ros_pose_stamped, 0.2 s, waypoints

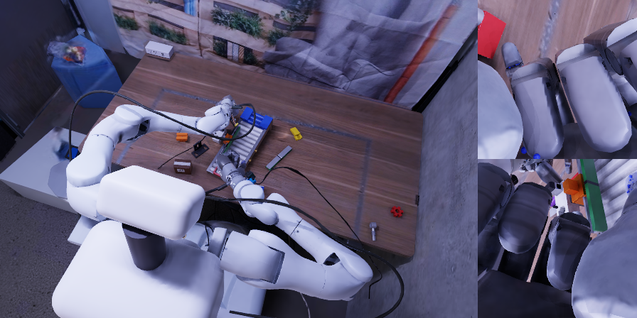R 429 -11 159, 93 -10 -35, -13 -99 -7, 48, tips -55 -135 241, -50 -193 241, -19 -135 144, 4 -133 146, 21 -137 140. L 668 156 45, 8 73 -68, 99 -10 1, 47, tips -86 137 217, -85 195 218, -35 142 113, -14 142 110, 7 145 107. Camera -170 -242 1221, 48 18 -86, 34 -94 0
right_pose: {position: {x: 0.4286, y: -0.0111, z: 0.1590}, orientation: {x: 0.820, y: -0.074, z: 0.568, w: 0.007}}
right_gripper: {position: 0.0481}
right_thumb: {thumb_x: -0.0549, thumb_y: -0.1348, thumb_z: 0.2412}
right_index: {index_x: -0.0503, index_y: -0.1931, index_z: 0.2414}
right_middle: {middle_x: -0.0189, middle_y: -0.1355, middle_z: 0.1435}
right_ring: {ring_x: 0.0043, ring_y: -0.1326, ring_z: 0.1463}
right_little: {little_x: 0.0211, little_y: -0.1369, little_z: 0.1397}
left_pose: {position: {x: 0.6681, y: 0.1561, z: 0.0453}, orientation: {x: -0.679, y: -0.616, z: -0.299, w: 0.265}}
left_gripper: {position: 0.0471}
left_thumb: {thumb_x: -0.0856, thumb_y: 0.1373, thumb_z: 0.2174}
left_index: {index_x: -0.0848, index_y: 0.1952, index_z: 0.2176}
left_middle: {middle_x: -0.0351, middle_y: 0.1418, middle_z: 0.1135}
left_ring: {ring_x: -0.0139, ring_y: 0.1417, ring_z: 0.1096}
left_little: {little_x: 0.0071, little_y: 0.1450, little_z: 0.1071}

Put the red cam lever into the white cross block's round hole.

right_pose: {position: {x: 0.4285, y: -0.0110, z: 0.1591}, orientation: {x: 0.819, y: -0.074, z: 0.568, w: 0.007}}
right_gripper: {position: 0.0497}
right_thumb: {thumb_x: -0.0547, thumb_y: -0.1353, thumb_z: 0.2411}
right_index: {index_x: -0.0501, index_y: -0.1925, index_z: 0.2413}
right_middle: {middle_x: -0.0189, middle_y: -0.1354, middle_z: 0.1437}
left_pose: {position: {x: 0.6860, y: 0.1536, z: 0.0353}, orientation: {x: -0.681, y: -0.613, z: -0.293, w: 0.273}}
left_gripper: {position: 0.0373}
left_thumb: {thumb_x: -0.0834, thumb_y: 0.1419, thumb_z: 0.2169}
left_index: {index_x: -0.0834, index_y: 0.1922, index_z: 0.2175}
left_middle: {middle_x: -0.0351, middle_y: 0.1417, middle_z: 0.1136}
